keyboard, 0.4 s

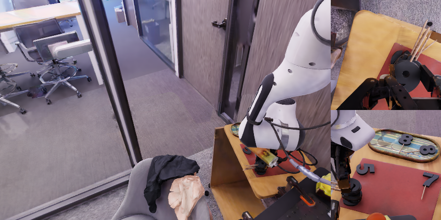R 347 766 513, 1 100 0, -48 1 88, 42. Camera 839, -6 64 77, 100 10 0

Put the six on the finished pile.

> x41
